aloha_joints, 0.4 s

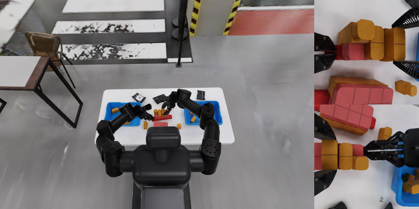R joints -69 -18 88 -55 -19 16 59, 533 -29 111, -7 42 -90, 99 16 0, 57. L joints -49 30 -71 -64 17 17 -46, 504 77 38, 9 -56 -82, -99 -14 -1, 4. Camera -197 2 1437, 52 2 -86, 0 -100 -2
[-0.855, 0.529, -1.235, -1.126, 0.301, 0.297, -0.808, 0.03, -1.206, -0.317, 1.542, -0.955, -0.324, 0.281, 1.035, 0.54]

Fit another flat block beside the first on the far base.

[-0.855, 0.529, -1.238, -1.122, 0.300, 0.307, -0.810, 0.03, -1.196, -0.298, 1.544, -0.914, -0.320, 0.258, 1.030, 0.15]
